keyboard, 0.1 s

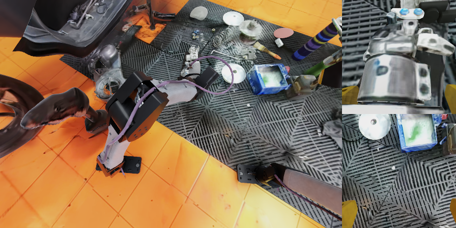R 430 259 171, 1 90 44, 100 2 -5, 94. L 86 536 370, -6 63 78, 100 1 7, 86. Camera 574, -3 95 30, 100 3 0

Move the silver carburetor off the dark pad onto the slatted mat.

L> x1
